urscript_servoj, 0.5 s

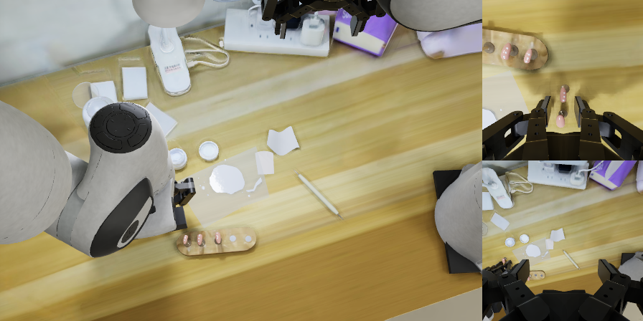R joints -11 -43 -19 -152 -13 111 24, 268 -187 313, 0 2 -100, -36 -93 -2, 85. L joints 13 10 1 -160 -1 169 94, 223 86 21, 0 0 -100, 19 98 0, 30. Camera -92 78 999, 32 -14 -94, -40 -92 0
servoj([-0.1976, -0.7588, -0.3354, -2.6613, -0.2254, 1.9362, 0.4155]) # right
rq_move(0) # right
servoj([0.2268, 0.1679, 0.0103, -2.7915, -0.0192, 2.9548, 1.6371]) # left
rq_move(165) # left

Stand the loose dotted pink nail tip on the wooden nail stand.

servoj([0.1902, 0.1328, 0.0162, -2.8359, -0.0083, 2.9685, 1.5793]) # left
rq_move(164) # left
